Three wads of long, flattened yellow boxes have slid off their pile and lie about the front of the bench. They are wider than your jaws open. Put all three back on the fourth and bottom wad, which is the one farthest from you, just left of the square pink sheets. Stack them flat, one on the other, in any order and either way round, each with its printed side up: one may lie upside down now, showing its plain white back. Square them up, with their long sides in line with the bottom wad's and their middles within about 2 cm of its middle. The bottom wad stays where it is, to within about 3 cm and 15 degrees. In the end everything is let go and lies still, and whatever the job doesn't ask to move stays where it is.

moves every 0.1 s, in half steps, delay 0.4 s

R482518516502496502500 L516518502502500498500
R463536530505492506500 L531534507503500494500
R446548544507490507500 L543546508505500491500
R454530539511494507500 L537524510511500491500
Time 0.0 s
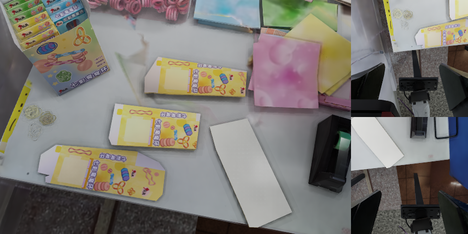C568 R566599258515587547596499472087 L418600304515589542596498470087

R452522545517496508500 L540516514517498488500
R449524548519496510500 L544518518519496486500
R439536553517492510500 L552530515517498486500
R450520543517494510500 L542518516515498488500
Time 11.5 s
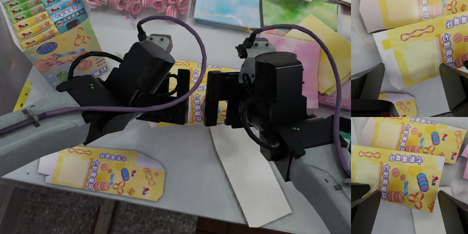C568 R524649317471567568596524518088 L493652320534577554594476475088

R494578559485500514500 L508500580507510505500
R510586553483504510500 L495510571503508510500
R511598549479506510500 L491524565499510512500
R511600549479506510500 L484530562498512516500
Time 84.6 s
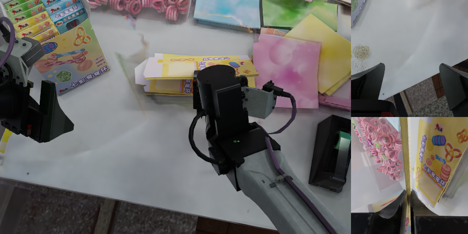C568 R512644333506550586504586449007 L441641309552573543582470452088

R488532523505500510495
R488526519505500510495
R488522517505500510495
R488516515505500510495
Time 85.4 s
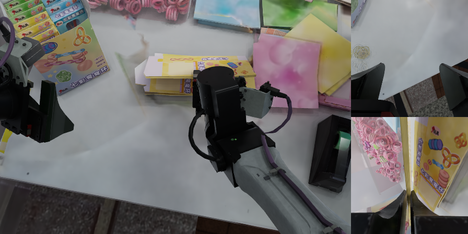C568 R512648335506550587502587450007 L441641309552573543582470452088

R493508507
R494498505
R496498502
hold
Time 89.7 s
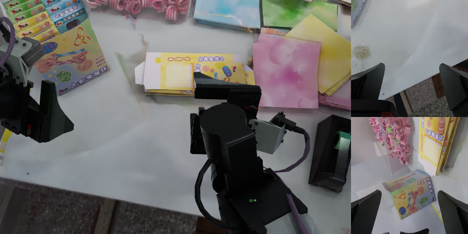C568 R509630312501545589497589455087 L441641309552573543582470452088

R517508472493504493500
R514504478495504494500
R508502485
R505504493
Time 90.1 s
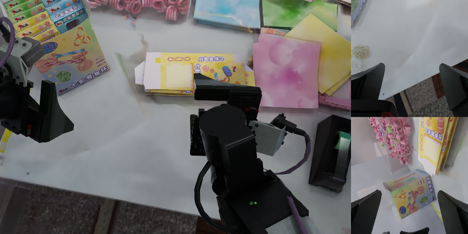C568 R509630312502546589497589454087 L441641309552573543582470452088

R502506498
hold
hold
hold
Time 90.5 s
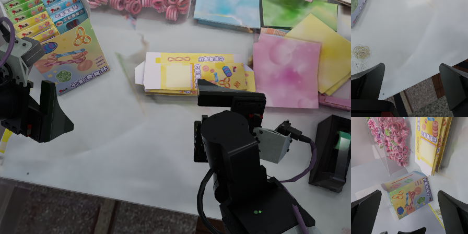C568 R511630309504548588498588453087 L441641309552573543582470452088

hold
hold
hold
hold
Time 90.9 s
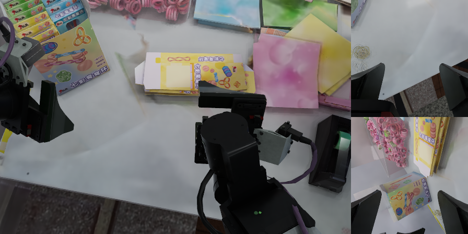C568 R511631309505548588499588452087 L441641309552573543582470452088

hold
hold
hold
hold
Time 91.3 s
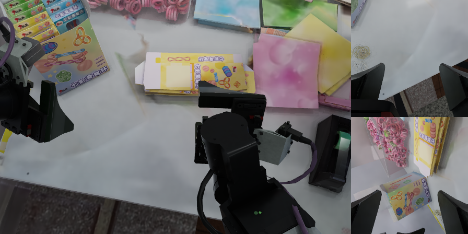C568 R511631309505548588499588452087 L441641309552573543582470452088

hold
hold
hold
hold
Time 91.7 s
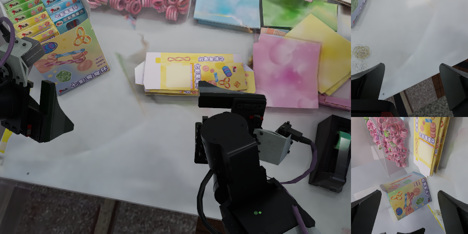C568 R511631309505548588499588452087 L441641309552573543582470452088

done
